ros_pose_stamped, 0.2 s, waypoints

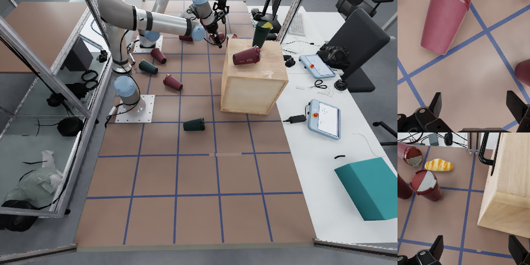R 597 -37 282, 47 6 -88, 12 -99 0, 89. L 661 578 137, -12 -23 -97, -87 49 -1, 88. Camera 422 -1121 993, 2 48 -87, 100 -2 1
right_pose: {position: {x: 0.5969, y: -0.0371, z: 0.2822}, orientation: {x: -0.968, y: -0.061, z: -0.243, w: 0.015}}
right_gripper: {position: 0.0886}
left_pose: {position: {x: 0.6613, y: 0.5776, z: 0.1374}, orientation: {x: 0.498, y: -0.857, z: 0.070, w: 0.112}}
left_gripper: {position: 0.0882}

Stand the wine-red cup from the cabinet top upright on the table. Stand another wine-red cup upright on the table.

right_pose: {position: {x: 0.5945, y: -0.1184, z: 0.3621}, orientation: {x: -0.991, y: -0.023, z: -0.130, w: 0.000}}
left_pose: {position: {x: 0.6477, y: 0.4714, z: 0.1576}, orientation: {x: 0.408, y: -0.911, z: -0.020, w: -0.045}}
left_gripper: {position: 0.0886}
